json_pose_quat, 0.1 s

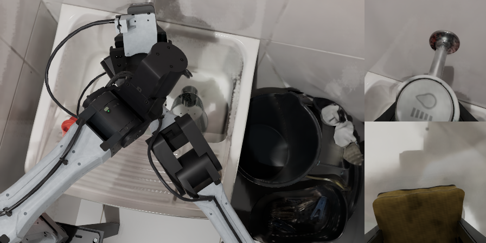R 398 146 -167, 23 11 -97, 61 -79 5, 55. L 413 94 276, 86 23 -46, 28 -96 5, 38. Camera 111 -35 1073, 18 4 -98, 19 -98 0
{"right": {"position": [0.398, 0.146, -0.167], "rotation": [0.016, -0.937, -0.325, -0.126], "gripper": 0.055}, "left": {"position": [0.413, 0.094, 0.276], "rotation": [0.054, -0.844, -0.133, -0.517], "gripper": 0.038}}

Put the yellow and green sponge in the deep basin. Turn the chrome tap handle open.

{"right": {"position": [0.403, 0.152, -0.201], "rotation": [0.032, -0.933, -0.344, -0.097], "gripper": 0.050}, "left": {"position": [0.413, 0.102, 0.293], "rotation": [0.135, -0.792, -0.258, -0.536], "gripper": 0.032}}
